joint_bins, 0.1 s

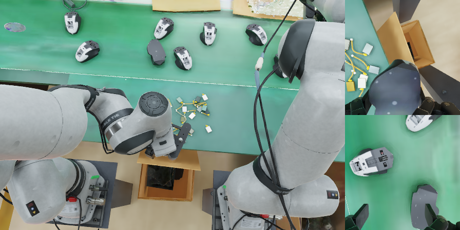R joints 1 34 -25 -98 14 128 -113, 621 -560 130, -2 -4 -100, 99 -12 -1, 89. L joints -56 -11 -7 -167 -11 153 58, 147 15 86, -8 0 -100, -93 36 7, 73. Camera -28 -47 975, 31 2 -95, 8 -100 0

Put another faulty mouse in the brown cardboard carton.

120 140 132 145 130 125 126 255 129 128 127 128 127 128 128 127
